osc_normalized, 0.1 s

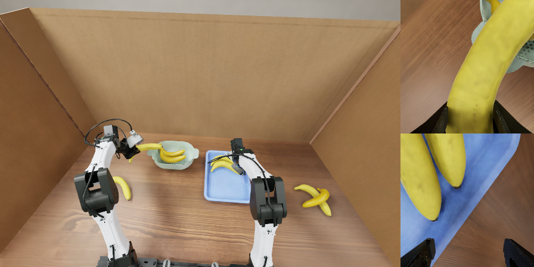R 477 -255 99, 36 -38 -85, 58 -62 52, 58. L 507 363 153, 54 -27 -80, -64 -74 -18, 33. Camera -49 -19 901, 69 3 -72, 6 -100 2

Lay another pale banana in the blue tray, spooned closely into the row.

[-0.024, -0.053, 0.005, 0.015, -0.032, -0.068, -0.27, 0.006, -0.084, 0.013, -0.004, -0.002, -0.039, 1.00]
